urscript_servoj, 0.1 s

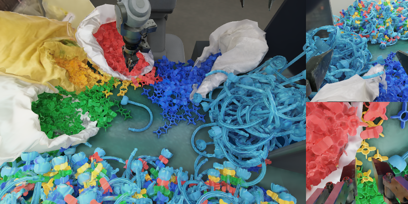R joints -111 -81 58 88 51 -11 -58, 496 -141 131, 0 -20 -98, 86 50 -10, 25. L joints 124 -34 -111 -140 -87 32 0, 418 339 381, 94 -23 -25, -25 -97 -3, 88. Camera 983 -26 757, -45 0 -89, -1 100 0
servoj([-1.9348, -1.4201, 1.0189, 1.5311, 0.8957, -0.1845, -1.0140]) # right
rq_move(183) # right
servoj([2.1661, -0.5916, -1.9394, -2.4376, -1.5245, 0.5562, -0.0028]) # left
rq_move(0) # left

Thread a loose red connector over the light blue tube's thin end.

servoj([-2.0201, -1.4936, 1.0380, 1.4203, 0.8707, -0.1496, -1.0916]) # right
rq_move(184) # right
